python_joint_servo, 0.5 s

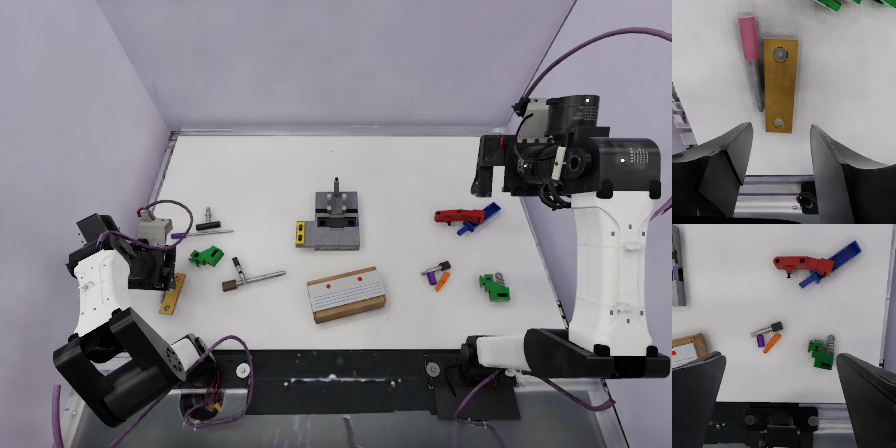R joints -1 80 111 -82 0 -3, 277 -307 343, 63 -1 -78, 0 -100 1, 90. L joints 35 70 46 -50 12 38, 187 423 77, 34 -2 -94, -7 -100 -1, 51. Camera -109 13 853, 51 -1 -86, -1 -100 1
right.servo_j([-0.024, 1.388, 1.934, -1.430, -0.006, -0.051])
right.gripper.move(0.090)
left.servo_j([0.610, 1.221, 0.807, -0.871, 0.216, 0.668])
left.gripper.move(0.051)

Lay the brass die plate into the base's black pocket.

left.servo_j([0.621, 1.242, 0.797, -0.854, 0.219, 0.687])
left.gripper.move(0.050)
